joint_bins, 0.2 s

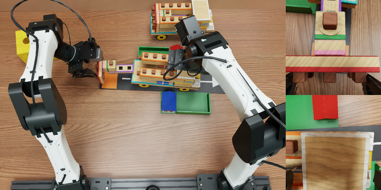R joints 21 109 95 -63 6 27, 393 -123 157, 27 -2 -96, -13 -99 -2, 93. L joints 8 127 109 -78 37 99, 418 203 123, 0 -60 -80, -100 0 0, 77. Camera 18 44 908, 34 -2 -94, -3 -100 1

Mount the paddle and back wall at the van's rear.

128 128 128 128 128 128 254 128 128 128 128 128 128 172
